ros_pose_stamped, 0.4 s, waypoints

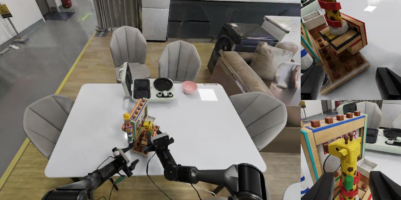R 314 36 208, 92 33 -21, 33 -94 -1, 39. L 252 148 104, 64 -65 -40, -77 -59 -26, 60. Camera -74 79 875, 69 -4 -73, -3 -100 2
right_pose: {position: {x: 0.3141, y: 0.0363, z: 0.2081}, orientation: {x: -0.767, y: -0.127, z: -0.619, w: 0.109}}
right_gripper: {position: 0.0390}
left_pose: {position: {x: 0.2517, y: 0.1477, z: 0.1043}, orientation: {x: 0.718, y: -0.432, z: 0.528, w: 0.138}}
left_gripper: {position: 0.0597}

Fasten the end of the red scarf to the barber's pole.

right_pose: {position: {x: 0.3141, y: 0.0363, z: 0.2081}, orientation: {x: -0.768, y: -0.130, z: -0.617, w: 0.110}}
right_gripper: {position: 0.0393}
left_pose: {position: {x: 0.2526, y: 0.1474, z: 0.1035}, orientation: {x: 0.717, y: -0.432, z: 0.529, w: 0.138}}
left_gripper: {position: 0.0586}
